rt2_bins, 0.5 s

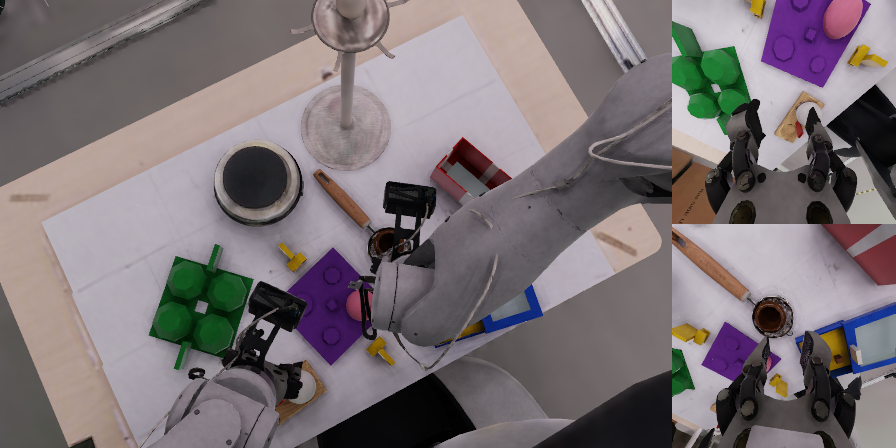R 287 -127 61, 26 -18 -95, -57 -82 0, 44. L 249 107 92, 18 -23 -95, -78 -63 0, 59. Camera 230 20 1024, 16 -8 -98, -46 -89 0

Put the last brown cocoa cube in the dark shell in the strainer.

0 103 119 129 128 127 56 206 128 128 128 128 128 128 128
